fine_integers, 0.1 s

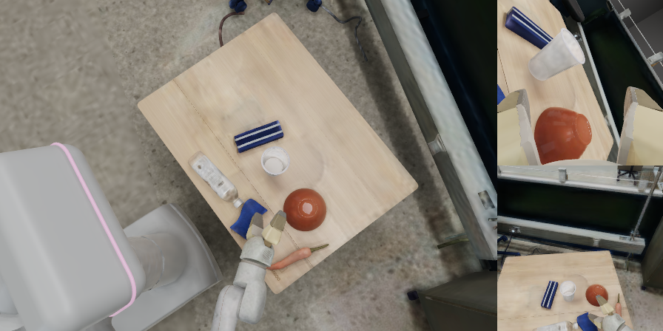R 391 -86 141, 79 59 -19, 45 -34 83, 95. Camera 294 -117 1394, 10 15 -98, 84 -55 0
39060,-8552,14078,15421,16561,18412,9465

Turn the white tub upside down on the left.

39507,-4519,13154,17625,16286,20585,9556
